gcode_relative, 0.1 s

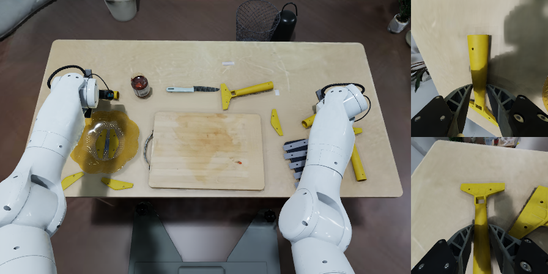R 609 -379 17, 40 -27 -88, -82 -54 -21, 25. L 624 415 19, 47 24 -85, -88 0 -48, 24. Camera 154 11 851, 38 1 -93, 6 -100 2

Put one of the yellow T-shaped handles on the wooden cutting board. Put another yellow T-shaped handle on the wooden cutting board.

T1 G91 G1 X0.9 Y0.3 Z1.5 A0.0 B0.0 C0.0 S16.2
T2 G91 G1 X0.2 Y0.6 Z0.9 A0.0 B0.0 C0.0 S16.0
